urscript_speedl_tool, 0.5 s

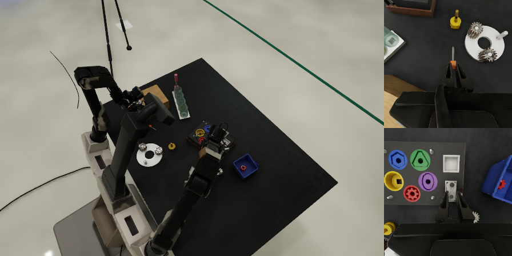R 127 971 505, 33 86 39, 76 1 -66, 19. L -247 967 655, 62 65 -45, -58 -1 -81, 11. Camera 1038, -1 84 55, 100 1 0

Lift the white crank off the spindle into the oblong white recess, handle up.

speedl(in_tool([-0.014, 0.000, 0.013, 0.00, 0.00, 0.00]), a=5) # right
rq_move(255) # right
speedl(in_tool([0.000, 0.000, 0.000, 0.00, 0.00, 0.00]), a=5) # left
rq_move(255) # left
